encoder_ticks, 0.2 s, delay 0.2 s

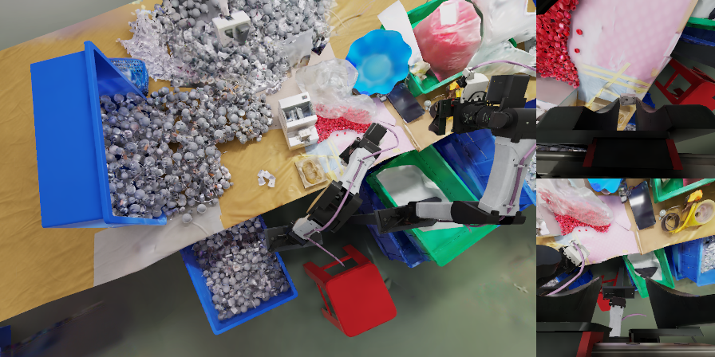R joints -11 86 112 -88 -5 -9, 274 -271 324, 47 0 -88, 0 -100 0, 87. L joints -46 106 77 -47 1 10, 254 -26 73, 16 -18 -97, -83 -56 -3, 31. Camera 67 323 1117, 16 -2 -99, -16 -99 0
1928,3024,3317,1044,1991,1943,87,1529,3253,2921,1515,2061,2163,31

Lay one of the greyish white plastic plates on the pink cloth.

1928,3024,3317,1044,1991,1943,87,1495,3339,3000,1522,2114,2315,21
